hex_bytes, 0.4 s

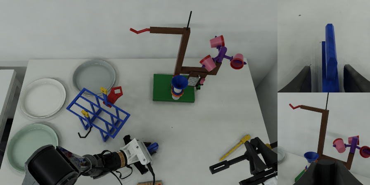R 268 565 180, -33 2 94, 94 -12 33, 16. L 40 888 271, 76 51 40, 46 1 -89, 31. Camera 912, 0 87 50, 100 0 0

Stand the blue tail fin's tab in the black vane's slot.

800800800800800800FD880C801806806820810FDC
